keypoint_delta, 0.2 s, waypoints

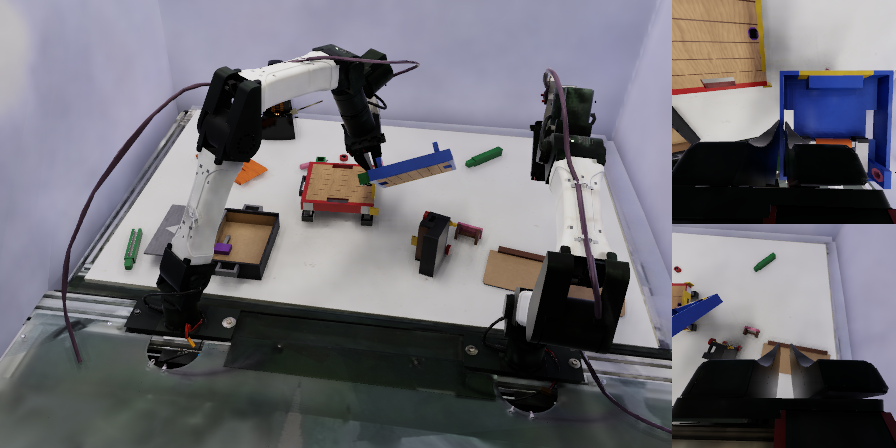R 385 625 921, 19 50 85, 98 -8 -17, 14. L 83 708 1030, 33 94 11, 94 -33 -2, 6. Camera 863, 0 63 77, 100 0 0

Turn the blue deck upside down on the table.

R514493504484539474493542473 L533503516477494558487487559
